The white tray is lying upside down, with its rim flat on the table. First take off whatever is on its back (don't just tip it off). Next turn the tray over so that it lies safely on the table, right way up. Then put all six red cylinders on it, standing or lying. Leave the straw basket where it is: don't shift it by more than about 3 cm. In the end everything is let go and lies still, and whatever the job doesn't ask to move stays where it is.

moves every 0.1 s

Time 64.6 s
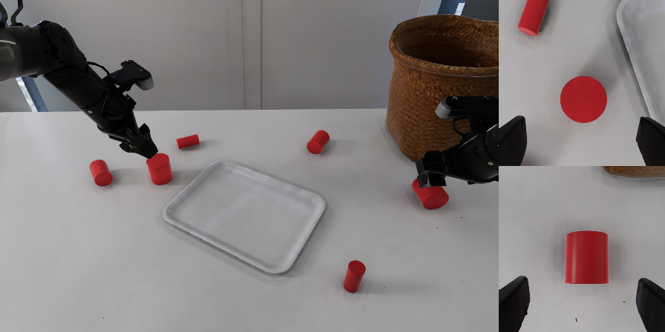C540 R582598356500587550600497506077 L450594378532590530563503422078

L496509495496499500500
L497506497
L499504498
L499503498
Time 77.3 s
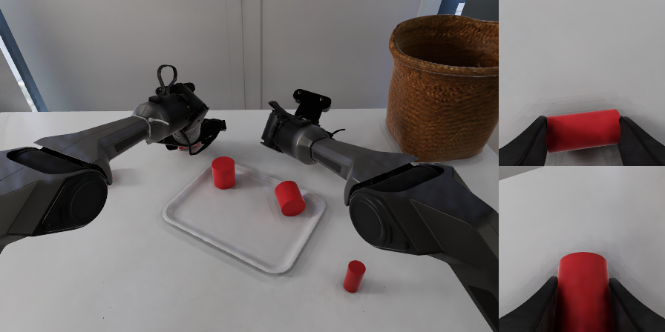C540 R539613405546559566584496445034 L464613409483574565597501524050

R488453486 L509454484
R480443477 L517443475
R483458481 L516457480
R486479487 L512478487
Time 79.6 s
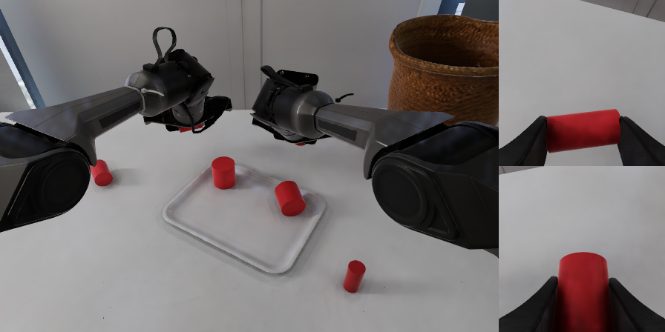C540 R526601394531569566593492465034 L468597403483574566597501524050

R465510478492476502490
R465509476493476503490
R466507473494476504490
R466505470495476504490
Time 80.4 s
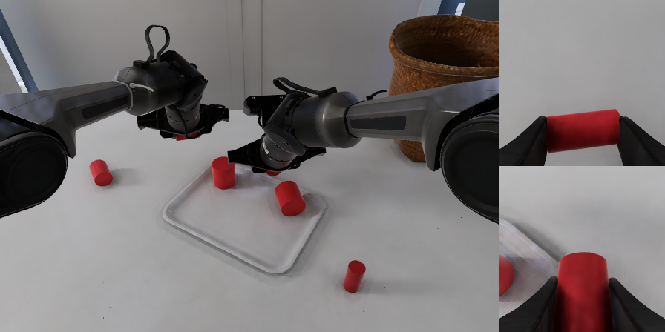C540 R510604376495578562599497512034 L467599396485577562598505517050

R477495464503479506490 L514503461490519500490
R479493463504480506490 L514504460490520500490
R482491462506482506490 L514504459490520500490
R485489462508483506490 L514504459490520500490
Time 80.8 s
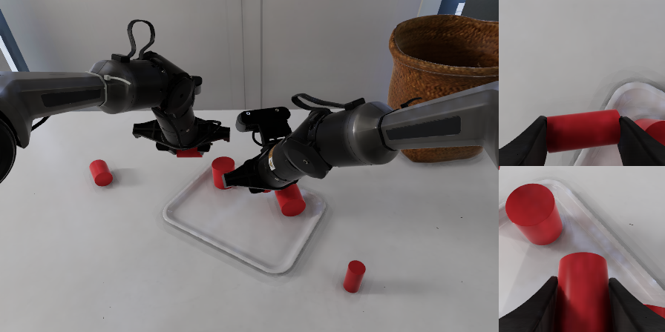C540 R504602363477576561594502533034 L471600382496585553600507496050

R490488463509485506490 L513503460490520499490
R494487463511486505490 L513503460490520499490
R500487464512488505490 L513505460490520499490
R504487465514489504490 L512507459491520499490
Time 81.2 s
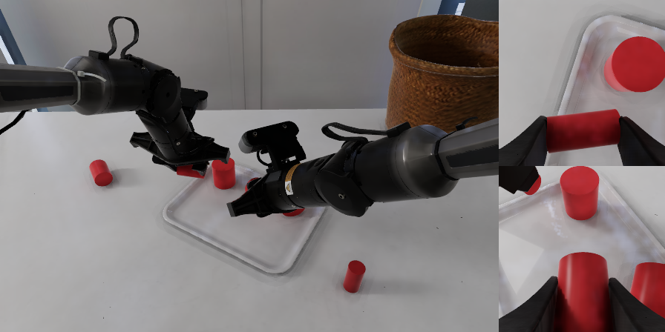C540 R504598348463568563587502550034 L474601366508591540596505471050

R506500473514493503490 L510517466492516499490
R506513480512495502490 L509527474494513499490
R503526490509497501490 L508530487497508498490
R501533497506499501490 L506529496499504498490
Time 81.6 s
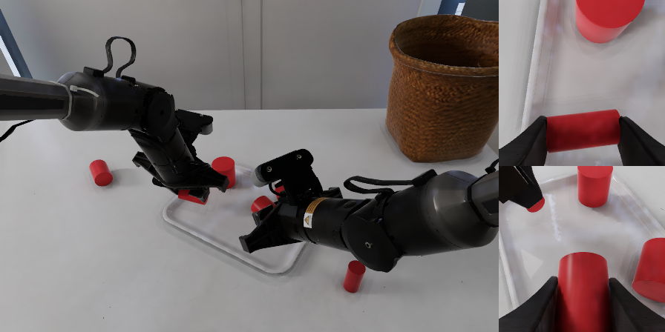C540 R506601341458561567584498555034 L475606358512594533591502459050

R499534501503500501490 L505524501
R500531501 L503521501
R500522501 L502515501500500499521
R500517500 L502509501500500499521
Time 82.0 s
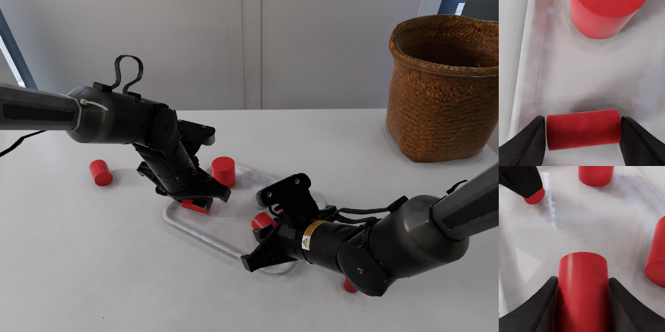C540 R506611341457560568583497555034 L476612358514593533591502458060

R500511500501500501524 L502507500499500499517
R500507500501500501524 L502507500
R500505500501500501519 L502507500
R500505500 L502507500
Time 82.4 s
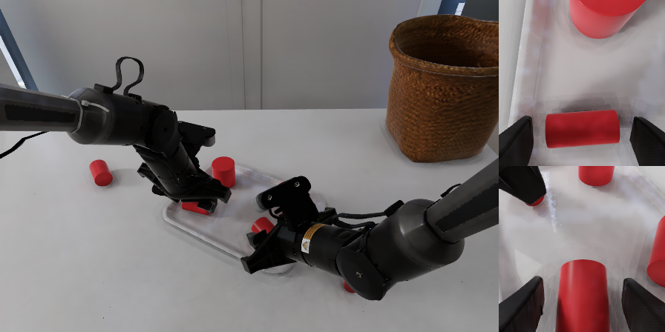C540 R506611342457558569583497555056 L476613358514593533591501458070

R500506499 L502505500
R500506499 L502502501
R500505499
R500503499 L500484499
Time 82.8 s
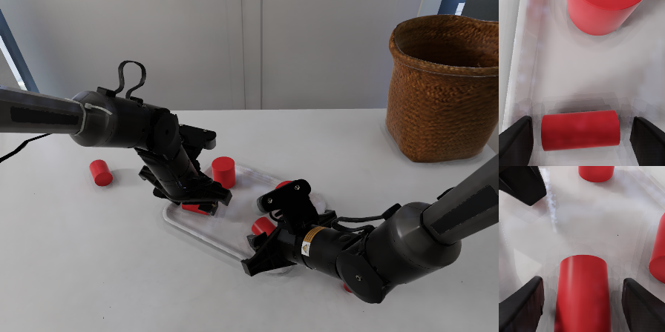C540 R506613341457558569583497555056 L476614357514594532591501458070

L499469497
L498466496
R503486496 L490466500501495500500
R506472491 L480471504501490500500
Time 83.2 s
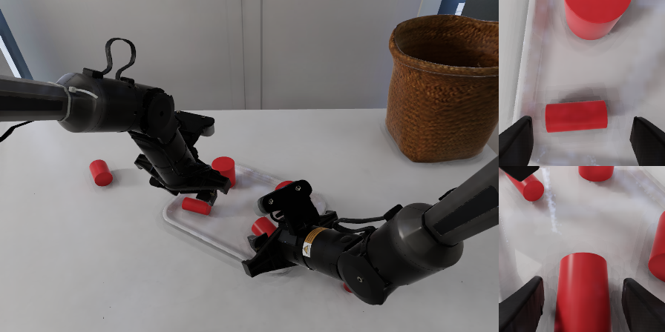C540 R506611341457558569583497555056 L476606356514594532591500459070

R507469490 L478477505501489500500
R514470486497501497500 L469483511501485501500
R521472481493502495500 L463487515501481501500
R517482485494502496500 L471490512501485501500
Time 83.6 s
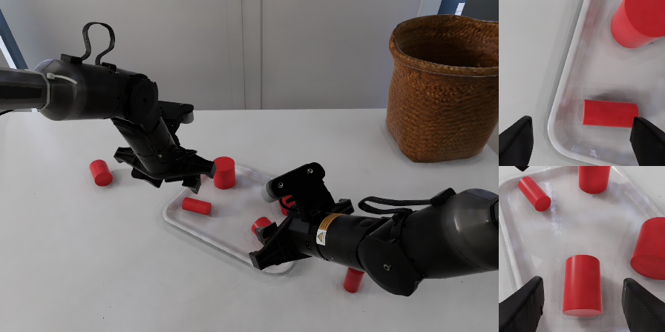C540 R510601336458561567583496555056 L468602360509594534597501474070

R522490483492503495500 L468491512502484501500
R529495481489504493500 L465491513502481500500
R535496477486505491500 L458491516502478500500
R537497476486506491500 L455491517502476500500
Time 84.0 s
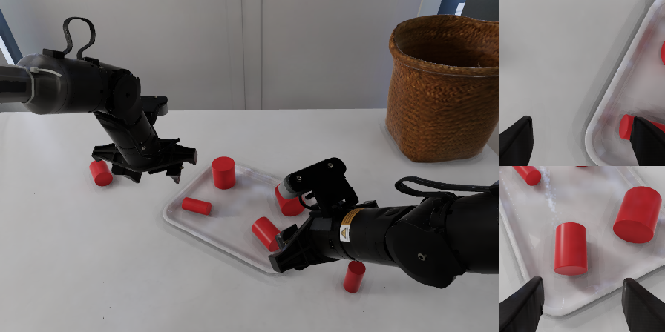C540 R518599330466572561585497552056 L458601364502593537600501494070

R538497475486506491500 L455492518502476501500
R538497474485506491500 L455494517502476501500
R538496474485506491500 L454496516501476501500
R537495473485507492500 L454496515501477501500
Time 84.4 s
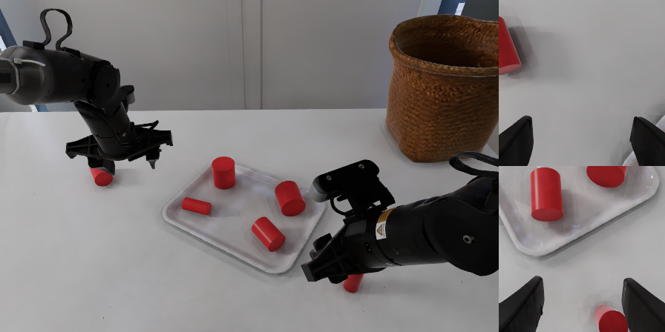C540 R528599322475582551588497547056 L446600370493592538599500516070

R525495482490505494500 L467497510501484501500
R522494485491504495500 L470497509501485501500
R521493488492505496500 L472497508500486501500
R521491488493505496500 L471496508500486501500
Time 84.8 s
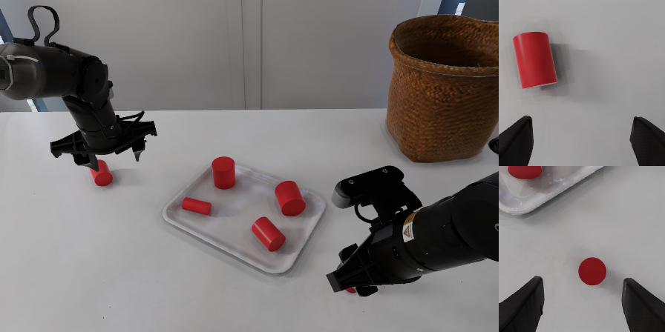C540 R537598315484590540591497542056 L437599374487592538594500534070

R515492492495503497500 L476497505500489502500
R508493497498502499500 L479497505500490502500
R504493501 L481497504500491502500
R501492502 L481497504501492501500
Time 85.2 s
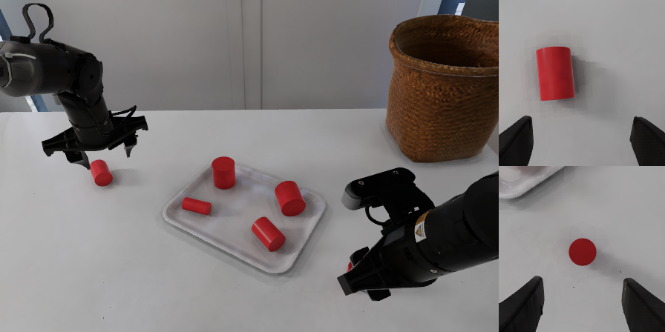C540 R540598313487592537592497540056 L432599376483591537591500542070

R501493502 L482497503501493501500
R501493502 L483497503500493501500
R501493502 L484497504500493501500
R500494502 L484497503500493502500
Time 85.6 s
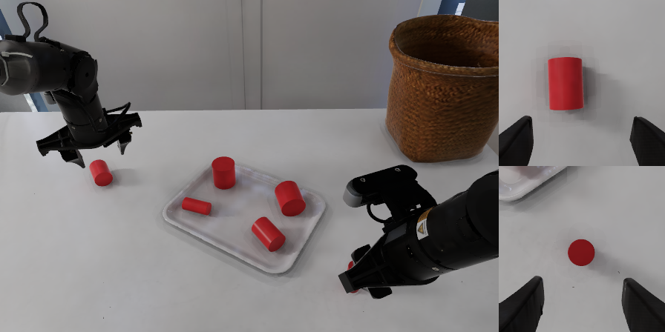C540 R540597313487592538592497540056 L429599378481591536588500547070

R500496502 L485497502500494502500
L487498501500496502500
L489498500500497501500
L491498499500497501500
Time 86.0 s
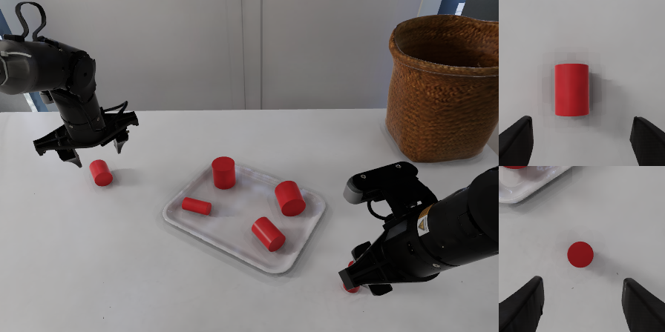C540 R540596314487591538592497540056 L427599378480591536587500549070

L492497500
L493498500
L493498499
L494498499
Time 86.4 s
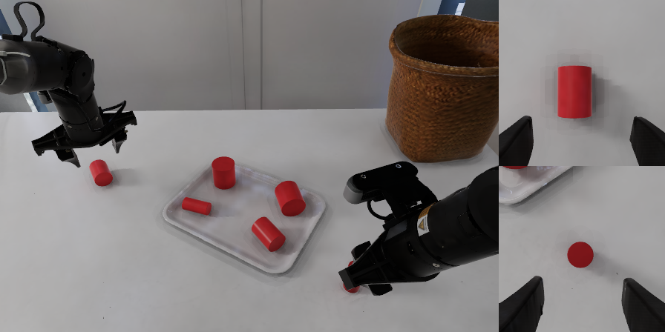C540 R540596314487591538592497540056 L426599378479591536586500551070

L495498499
L498498500
hold
hold
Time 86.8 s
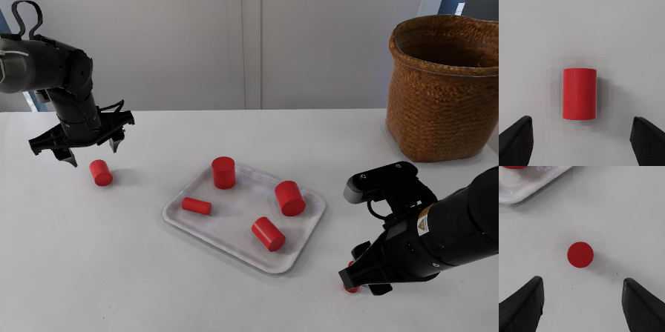C540 R540596314487591538592497540056 L425598378478591535586501551070

hold
hold
R497512504 L498512503
R494523508 L496524506
R492533512 L494533509
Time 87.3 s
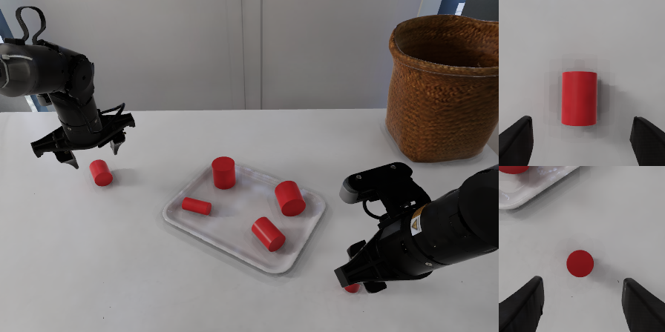C540 R539599316486591539592497540056 L425601379478591536586501552070

R492539512 L493538510
R494536509 L493534509500500501500
R495531507 L494529508
R496524504 L496521507
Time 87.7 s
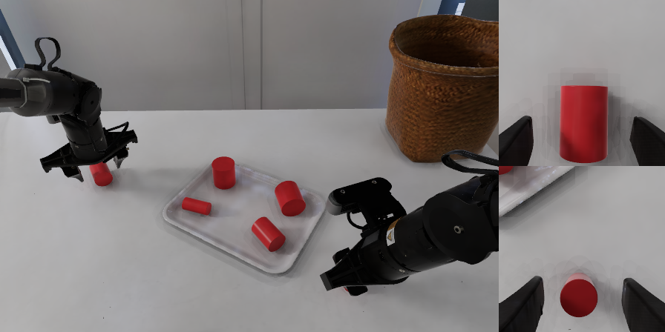C540 R537608320487591539592497539056 L423611382477591535585502552070

R497520501 L497514506
R498514498499499499460 L499507505501500499460
R499510497499499499460 L500502504501500499460
R500508495498499499460 L501501504501500499460
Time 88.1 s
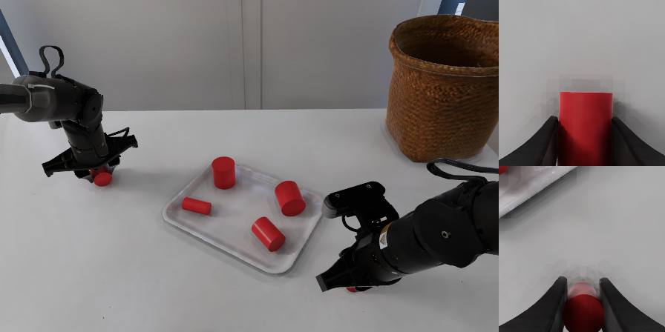C540 R537611322487591540592496539023 L422614383476591535585502552035

R500508495498499499477 L501501503501500499465
R500508495498499500478 L501502502501500499467
R500508495498499499478 L501501501501500499467
R501507495 L501501501501500499467
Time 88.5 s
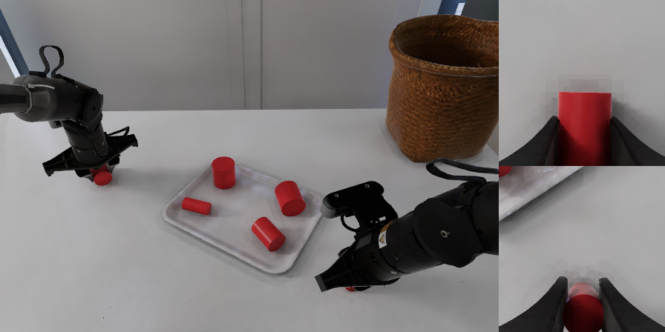C540 R536611322486590540591496540023 L422614383477591535585502552034

R501489495 L502484499
R501471496 L504466497
R491456506 L516452493
R479445519 L528443490
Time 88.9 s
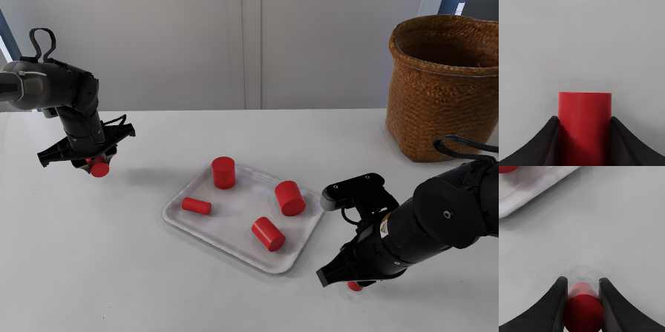C540 R535605321488593535591496541023 L423606382477591535584501554034

R481457520503500502490 L524459491
R490473511503501501490 L518478493
R497486504 L509492496
R499489503 L503495497
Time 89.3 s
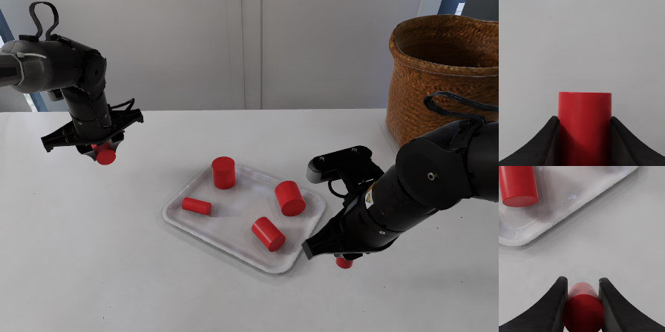C540 R532599324488593536591496540023 L428599381477591535585501552034

R498488504503500501490 L503495498
R498488505503500502490 L503495499
R498490504 L503495500
R499494503 L502497500
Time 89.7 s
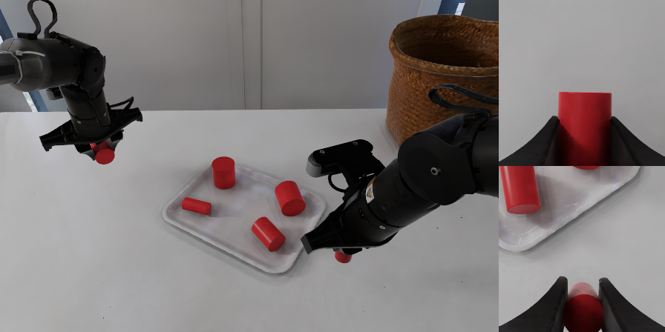C540 R531597325487592538592496540023 L428598381477591535585501553034

R499497501 L501498500
hold
hold
hold
hold
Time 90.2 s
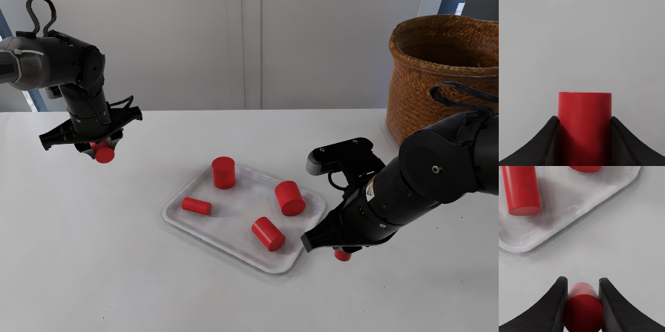C540 R531596325487592538591496540023 L428598381477591535585501553034

R492501510500496500490
R485502520500492499490
R479504529499489499490
R478508531498488499490
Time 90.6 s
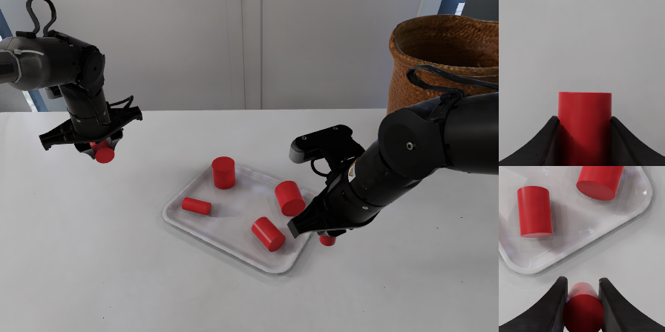C540 R525595332483591538587496549023 L428598381477591535585501553034

R479509531498488499490
R479509531499489498490
R479509531499489498490
R479509532499489499490
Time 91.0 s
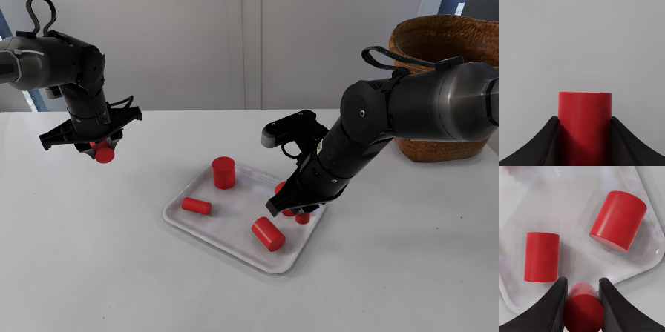C540 R517596344478591535580496560023 L428598381477591535585501553034

R478509531498488499490
R479509531498489499490
R479510531498489499490
R480510531499489499490
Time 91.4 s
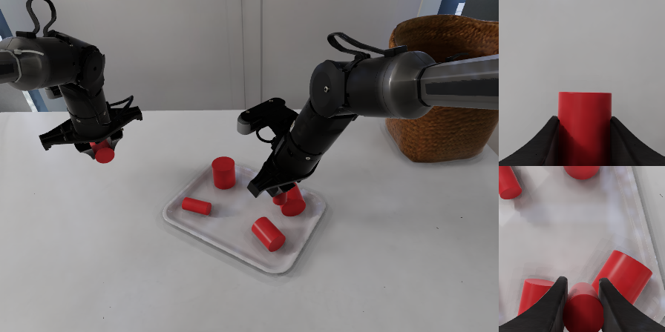C540 R508598355474591532571496571023 L428598381477591535585501553034

R480511531499489499490
R480512531499489499490
R483520526499491499490 L511501495499506500490
R487527521498493499490 L522502490499512500490
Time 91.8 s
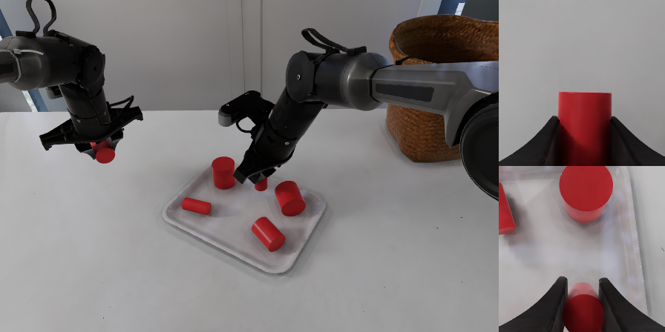C540 R501601365470591529561495579023 L430597380478591535586501551034

R494532512498496499490 L532503486499518500490
R499533506 L537504484499521500490
R501527502 L538504484499522500490
R502521503 L538504484500522500490
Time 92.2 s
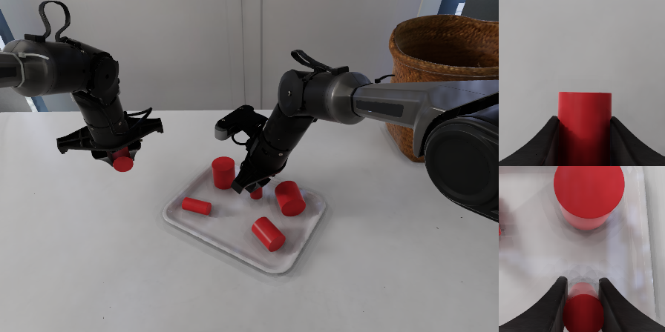C540 R499608367470591527558496581023 L442598374487592538595501530034

R503515501499501500524 L537503484500522501490
R503512500499501500524 L537503484500522501490
R504511500499501500518 L538503484500522500490
R504511500 L538504483500523500490
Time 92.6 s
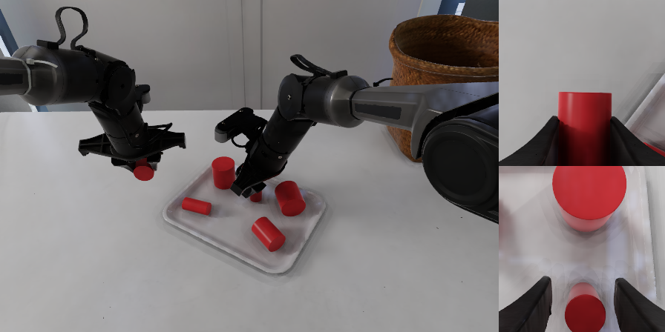C540 R499609367469591527558496581045 L454599368496592539600502506034

R507495498 L536504484501521500490
R509481496 L533503485501520500490
R510475495 L525502489501516500490
R518472490500503500500 L527502488501517500490
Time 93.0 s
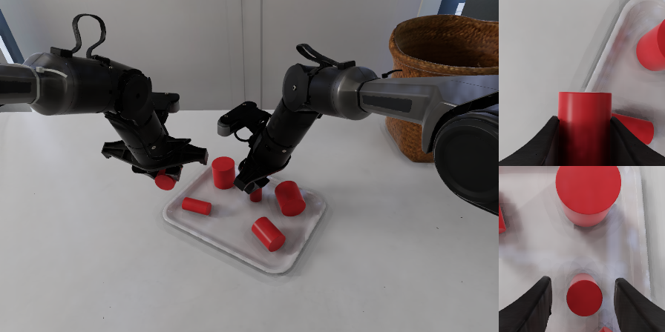C540 R501605366469591526558496581045 L465599362505592539599502484034

R527473487502505500500 L531503486501519500490
R524483490501504499500 L523503490500514500490
R527488490502505499500 L526503488501515500490
R530489488503506500500 L530503486501518500490
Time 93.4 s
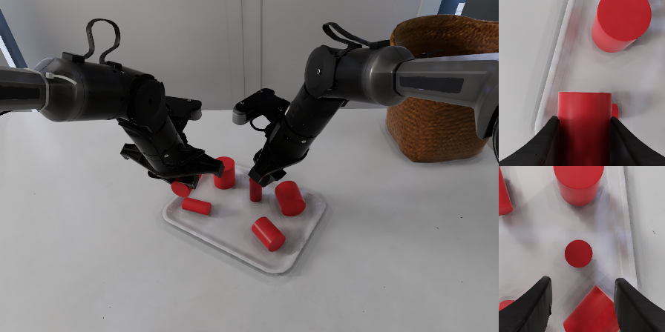C540 R508598362470591529562495579045 L474600358512592538594502467034

R536488484504507500506 L535503484501521500490
R538485485505507500506 L538503483501523499490
R538484485505507500505 L537505482502522499490
R537484484505507500500 L536508483502521499490
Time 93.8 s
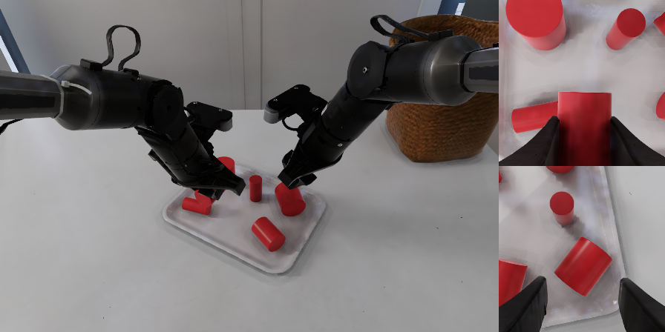C540 R520593356472590535568492573052 L486600351522591534583501444034

R537484483505507500500 L528520488502516500490
R537485483505508500500 L520530492501512500490
R537485483504508500500 L510536496500506500490
R537485483504509500500 L503536499499503501490
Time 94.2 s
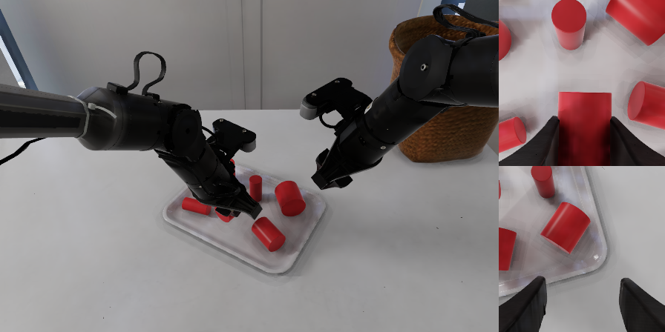C540 R531588350475588540573490568053 L492606348527591533575501434034

R538486483504509499506 L500528501
R538486483504509499506 L500522501
R539486483504510499505 L499515500500500500525
R539486483504511499500 L499511500499500500524
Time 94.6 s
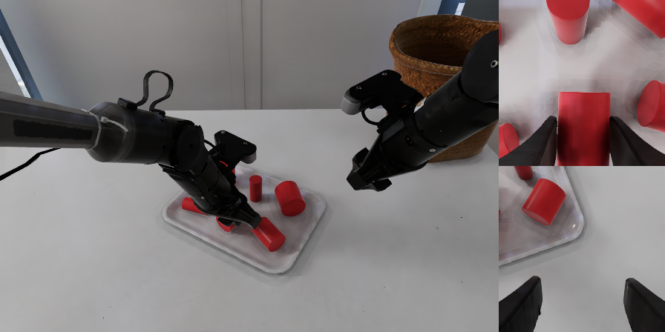C540 R544581343480586547580486559060 L493611348527591533575501434046

R526491489503508499500 L499509499499500500519
R514497495502504499500 L499508499
R506501498 L497494497
R504502499 L495480495
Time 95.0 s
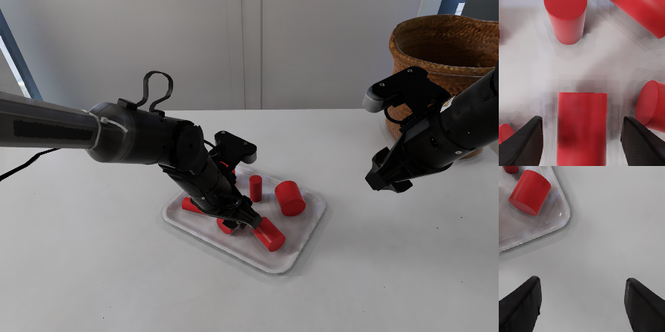C540 R548579341482585549582485555060 L493611348528591532575501433056

R503501500 L491468490500500501500
R503500500 L488460487502500500500
R503500500 L487465488
R502501500 L483471483503498499510
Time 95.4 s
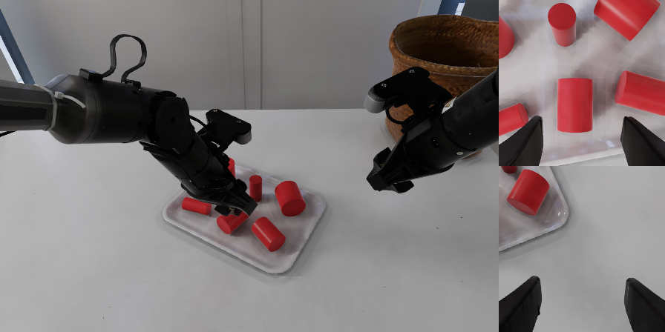C540 R549579341483585550582484555060 L491598344530589534574501433059

L480476481504498499510
L480479481505497499505
L486484489505498499500
L489486493504498498507
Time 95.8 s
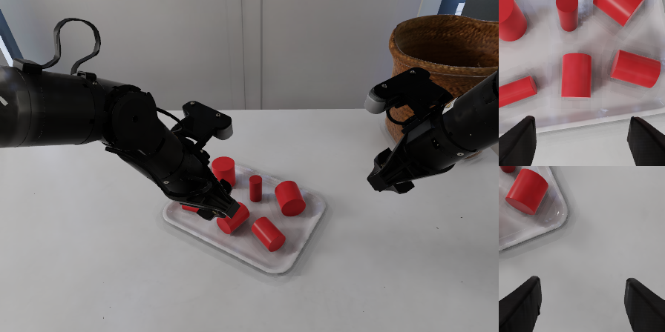C540 R549580341483585550582484554060 L486591338530587538575503434067

L491488493504499498507
L491488493503499499500
L492490494503498499500
L493492496503498499500
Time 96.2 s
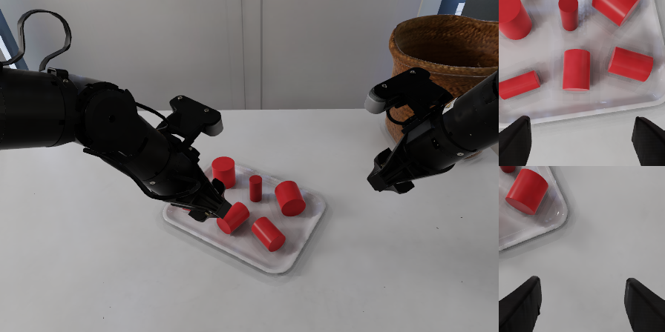C540 R549580341483585550582484554060 L484587335531586541576504435072

L493493496
L494493497
L495493497502499499500
L494494496
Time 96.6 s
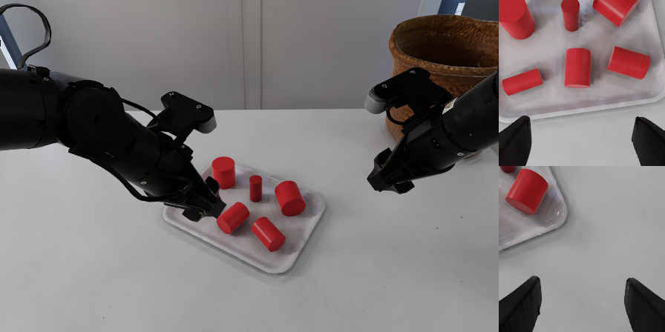C540 R549580341483585550582484554060 L482585333532585543576504435072

L495497497
L497499500
L497500501
L497500501
L497500501
L498500501
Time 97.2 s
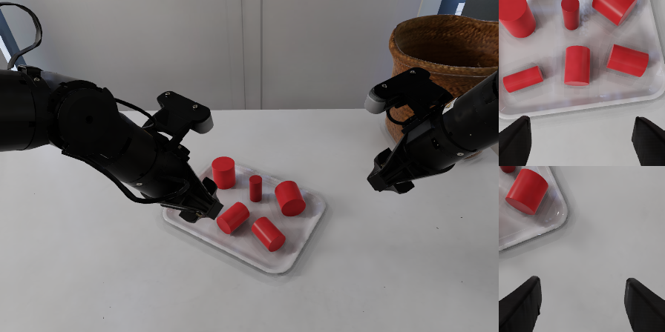C540 R549580341483585550582484554060 L482585333532584543576504435072

L498500501
L498500501
hold
hold
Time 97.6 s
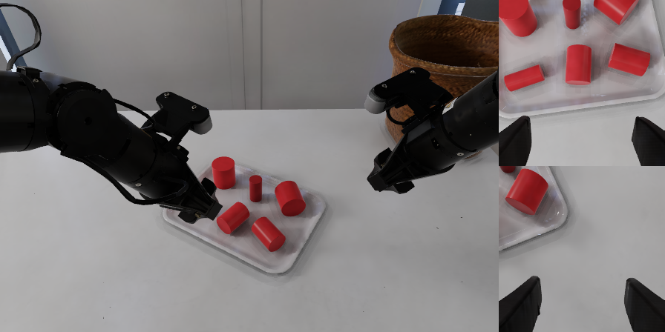C540 R549580341483585550582484554060 L481585333532584543576504435072

hold
hold
hold
hold
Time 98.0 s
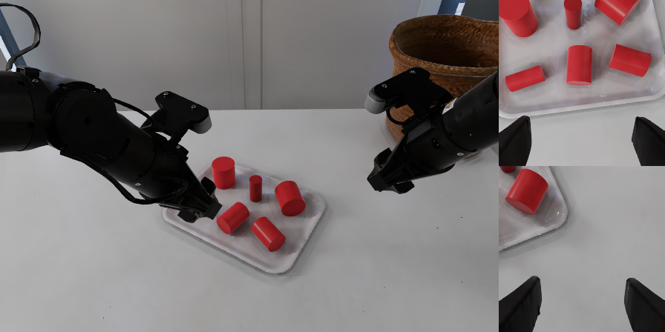C540 R549580341483585550582484554060 L481585333532584543576504436072

hold
hold
hold
hold
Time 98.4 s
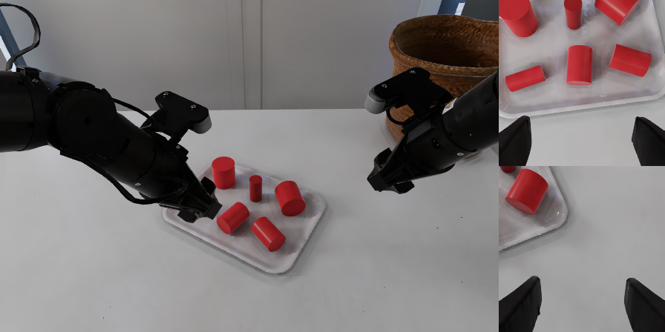C540 R549580341483585550582484554060 L481585333532584543576504436072

hold
hold
hold
hold
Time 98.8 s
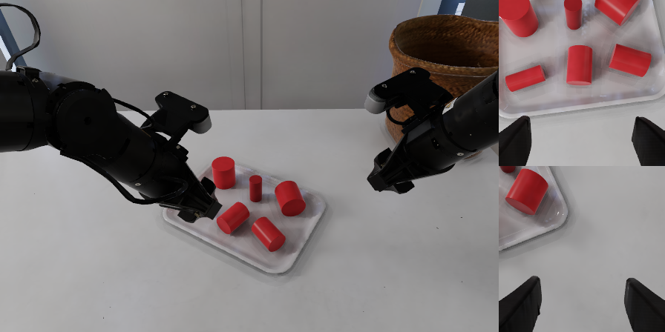C540 R549580341483585550582484554060 L481585333532584543576504436072

done
